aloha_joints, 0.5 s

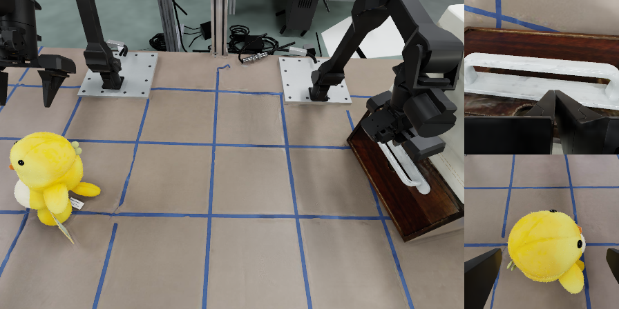R joints 1 71 73 -45 0 0, 353 -371 286, 74 1 -67, 2 -100 0, 86. L joints 3 104 100 -82 -22 79, 344 458 197, 5 37 -93, -96 -23 -14, 0. Camera 728 45 690, -55 2 -83, -3 100 4
[0.051, 1.816, 1.753, -1.438, -0.376, 1.372, 0.00, 0.011, 1.234, 1.276, -0.777, -0.006, -0.006, 1.00]

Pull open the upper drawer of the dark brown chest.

[0.080, 1.837, 1.685, -1.382, -0.367, 1.402, 0.00, 0.011, 1.234, 1.276, -0.777, -0.006, -0.006, 1.00]
